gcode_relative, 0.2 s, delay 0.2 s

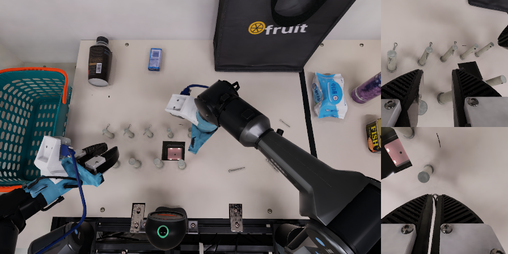R 287 -50 77, 8 7 -99, 91 -41 4, 5. L 218 196 112, 63 -51 -58, -31 -86 41, 32. Camera 107 -24 691, 29 1 -96, 1 -100 -1

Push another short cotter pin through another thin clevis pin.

T1 G91 G1 X2.2 Y4.2 Z3.9 A1.3 B0.7 C-8.2 S1.4
T2 G91 G1 X0.0 Y0.0 Z0.0 A0.0 B0.0 C0.0 S33.1
